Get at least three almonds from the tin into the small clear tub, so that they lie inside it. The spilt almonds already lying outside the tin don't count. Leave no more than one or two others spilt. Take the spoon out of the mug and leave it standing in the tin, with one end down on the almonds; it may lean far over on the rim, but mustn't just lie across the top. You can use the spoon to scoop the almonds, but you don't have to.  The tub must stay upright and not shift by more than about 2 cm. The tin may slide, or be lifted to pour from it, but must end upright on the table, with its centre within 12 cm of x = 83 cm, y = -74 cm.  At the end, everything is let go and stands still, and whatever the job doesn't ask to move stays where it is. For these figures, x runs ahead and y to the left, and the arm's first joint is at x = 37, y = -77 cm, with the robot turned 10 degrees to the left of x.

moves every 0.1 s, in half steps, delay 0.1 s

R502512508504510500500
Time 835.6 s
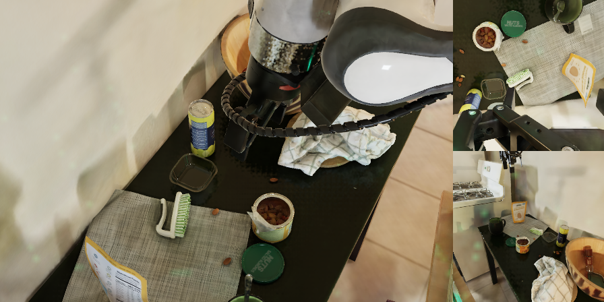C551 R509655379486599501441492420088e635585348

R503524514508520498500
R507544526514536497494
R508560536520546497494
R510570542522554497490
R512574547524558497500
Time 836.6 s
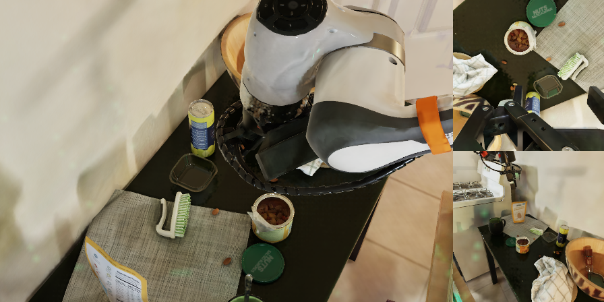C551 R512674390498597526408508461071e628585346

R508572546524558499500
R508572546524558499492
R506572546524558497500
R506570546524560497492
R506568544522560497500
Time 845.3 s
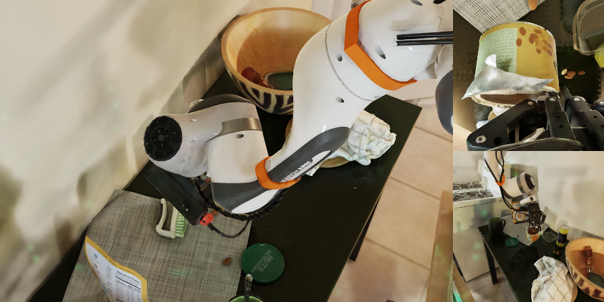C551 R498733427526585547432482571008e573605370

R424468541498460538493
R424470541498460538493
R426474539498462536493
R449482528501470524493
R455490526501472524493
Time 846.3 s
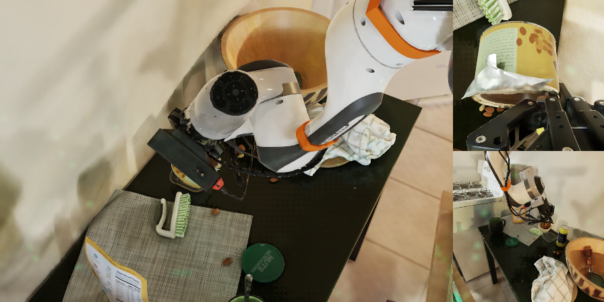C551 R477725438471586543424452545008e579602376

R479522513480498545493e458536506
R479526511478500547493
R476530505476502545493
R472534501476500545493e435564515
R472536503476500545493e444568540
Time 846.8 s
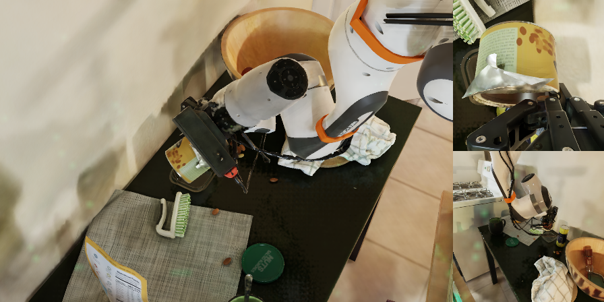C551 R476724441445578531441438552008e575606378

R474538505478500545493
R480538507480498543493
R484528507487498531493e565544657
R486514507491498524493e561532625
R488500505495498518493e546522586
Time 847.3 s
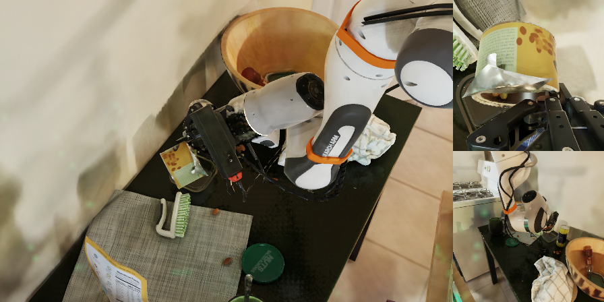C551 R473729441429567523456433560008e574613391

R488498503497498512493
R488504497498498506493e503514520
R486510491e492514508
R484512489
R486512491
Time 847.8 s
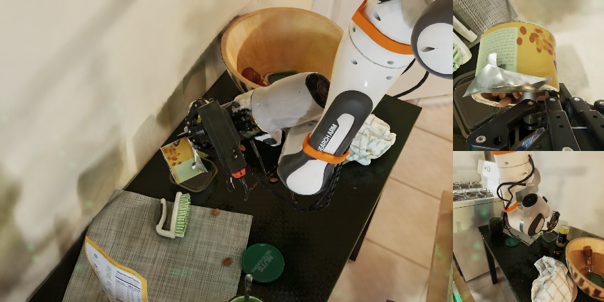C551 R474728442425563522460431560008e580615400

R486512493
R488508499
R490502506
R490496508
R492494506
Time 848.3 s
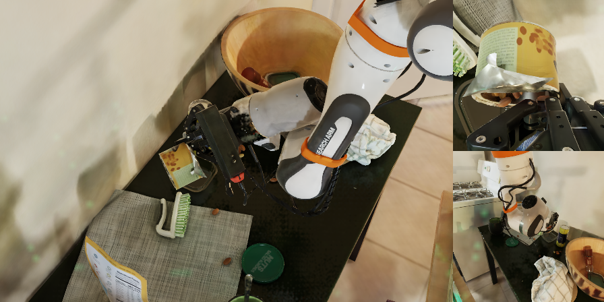C551 R473730441425563521459432561008e579616401

R496494504
R498496500
hold
hold
hold
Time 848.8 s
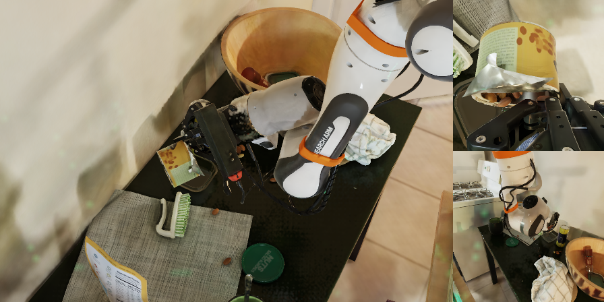C551 R472729442425563521460431561008e579616401

R502498500498500502493
R502500500
R502500500496498506493
R504500502496498506493e532514543
R506502504496496508493
R508506506498496506493
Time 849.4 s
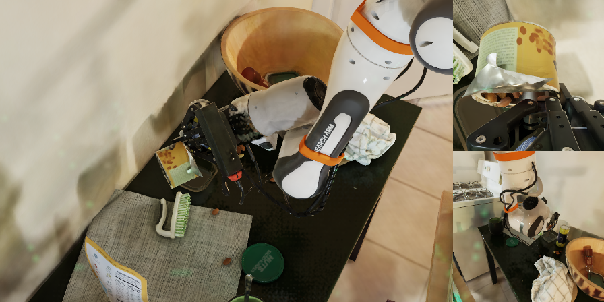C551 R471729441423561519461432562008e582618405

R508508504498496506493
R504506500496496508493
R502506500496494510493
R502506500495494512493
R504508502493492514493
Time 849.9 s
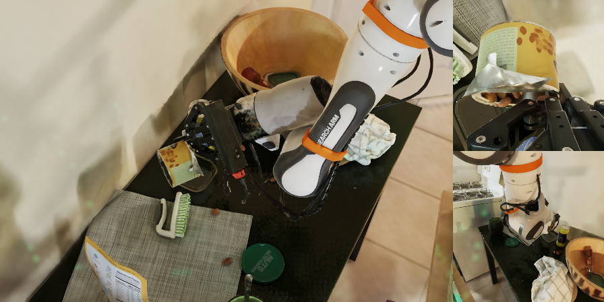C551 R472730442420558516464433564008e588622413

R502508502491492514493
R502510502491492516493
R500510502491492516493
R498510500491492516493
R496506500491492516493
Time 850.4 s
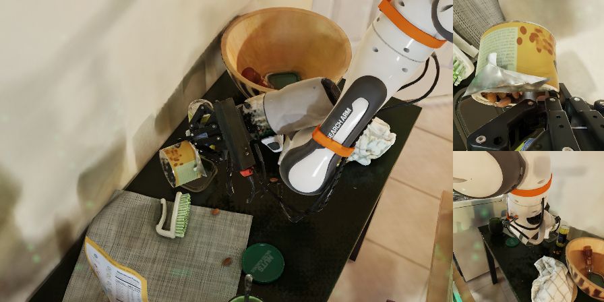C551 R473731442415552510467433567008e597631423

R498504502489496518493e566582555
R502502504487498519493e574590553
R504504502487496521493
R508512498487496519493
R506518496491494512493
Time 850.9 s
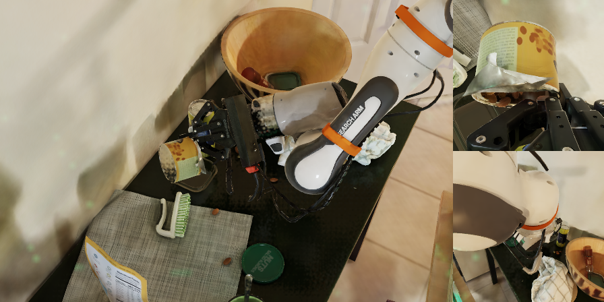C551 R474729444409541506475434571008e607642431

R500518492496494506493e535556520
R493514488500494500493
R491510486500494498493
R493510484500492496493
R495512486500494494493
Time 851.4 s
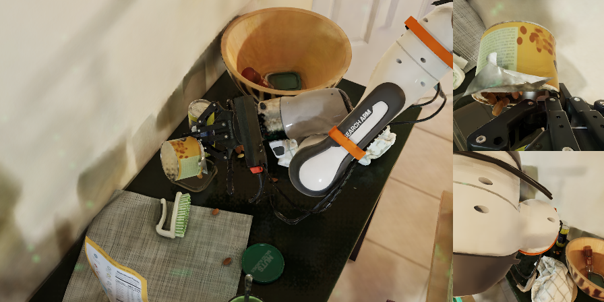C551 R475730445407535506480435574008e613651435

R498514490502494494493
R500510494502496496493
R502508496
R502504498
hold
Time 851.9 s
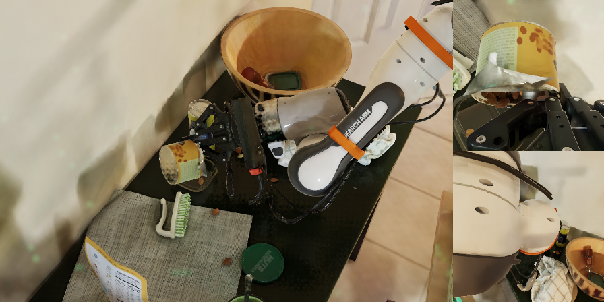C551 R474731443407537504477435572008e613652435

hold
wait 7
R502500498498498504493
R502500498498496508493
R502500498495496514493
R500498500493498516493e561596515
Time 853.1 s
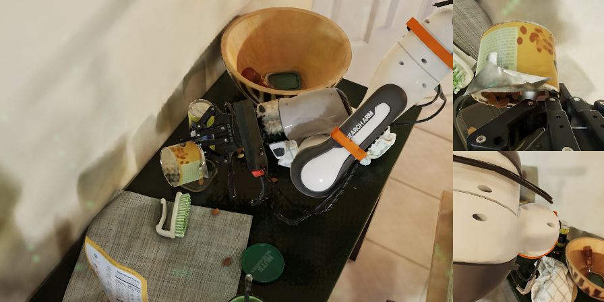C551 R475732443407536502476434571008e615654435

R496494502493500514493e552582510
R492490502495500512493
R490486500496500510493
R490488500498500506493
R490488500e498506500
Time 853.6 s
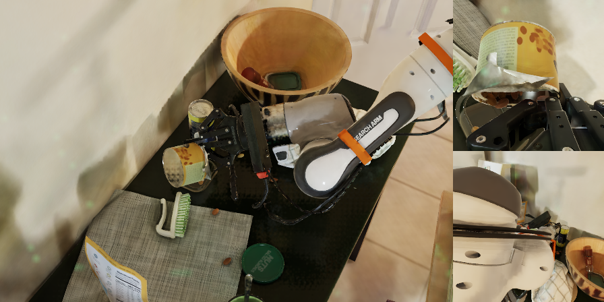C551 R476733443405530500479435573008e622664437

R492490500
R496494500
hold
hold
hold
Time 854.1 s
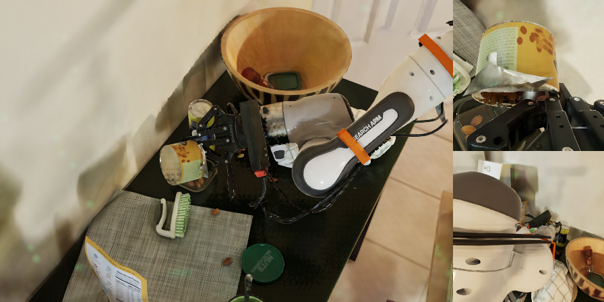C551 R475731443404529500480434573008e623665437

hold
hold
hold
hold
hold
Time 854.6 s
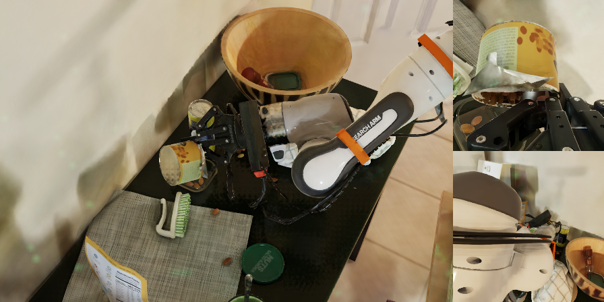C551 R474731443404529500480434573008e622665437

R504502500
R504504500
R504502500
hold
hold
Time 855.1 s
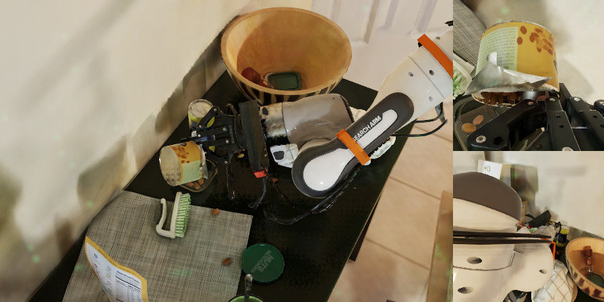C551 R475732443404529500480435573008e622665437

hold
hold
hold
hold
hold
hold
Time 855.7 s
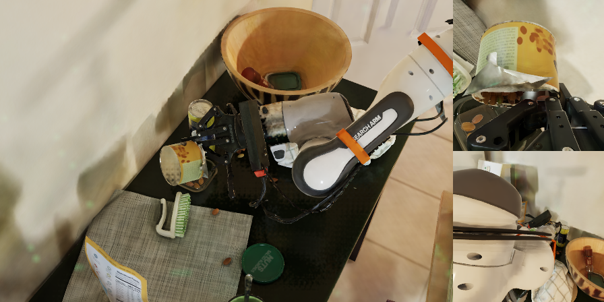C551 R475732443405530500480434573008e622664437

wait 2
R494498496507500488493
R488496491515500477493
R483492487522500465493
R481482485530498457493
R487476483532498453493e391308423
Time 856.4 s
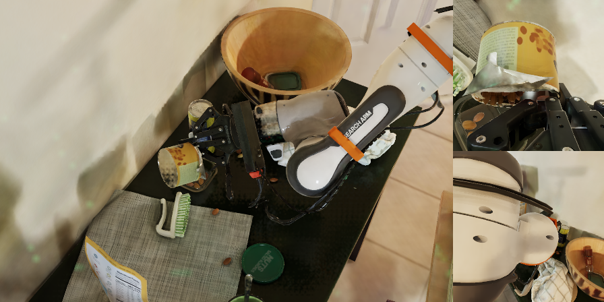C551 R472732442407538502475434570008e614654434

R497478486534498451493e402316406
R511484484534498449493
R521496481532496447493
R529504479528496447493
R533510479526496449493
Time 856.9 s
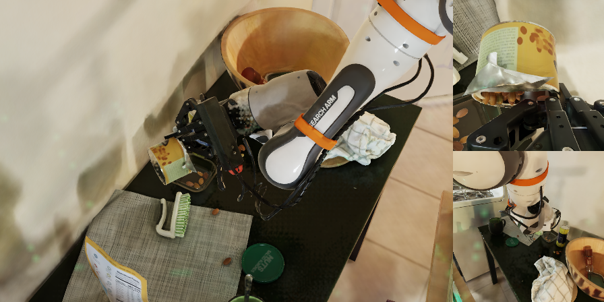C551 R467725441419557513459429558008e594625417

R535516480524494447493
R539522478524494445493
R539528476524494445493
R539530470522494445493
R540542466518492447493
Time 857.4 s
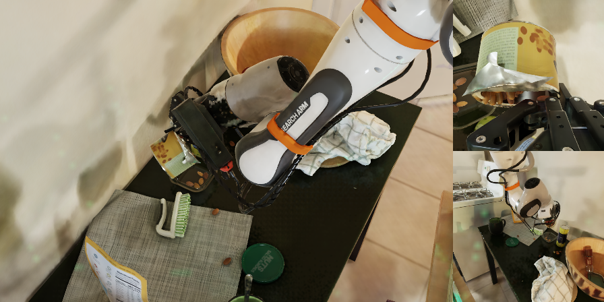C551 R468720441436572527443432547008e582607392

R539548468512490454493
R541558472514490453493
R547572478514490449493
R547574482514490453493
R545572478516492451493
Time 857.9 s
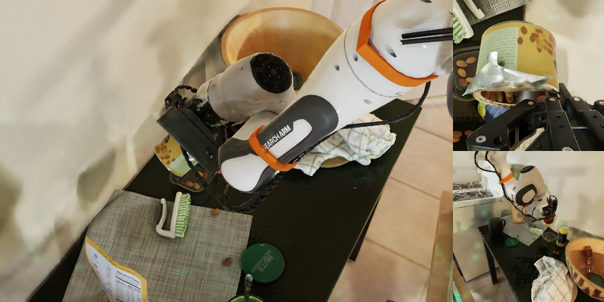C551 R471716439451579536431439540008e576602367

R551578476514500449493
R561584479512508444493
R569584481511516442493
R575582485511522442493
R580578492512524444493
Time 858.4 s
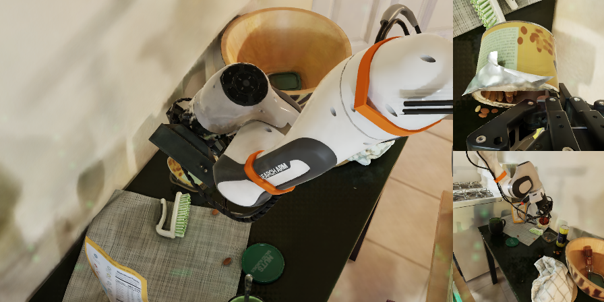C551 R479720432474587542423455545008e573604347

R586574494514526445493
R590570494514526445493
R592566494512526444493
R592562494512528444493
R594558496511528442493e449584438
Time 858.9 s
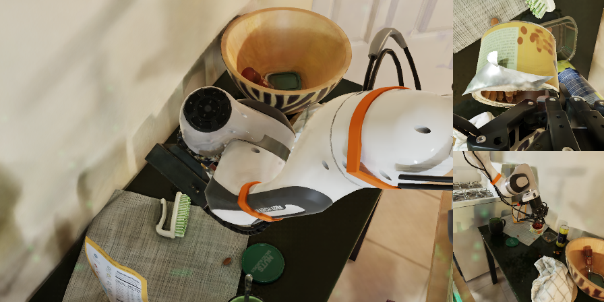C551 R490725428500589545426470560008e570609335

R594556496511528442493
R594554494511526442493
R595554490510526444493
R595554488508528444493
R597554488506528444493
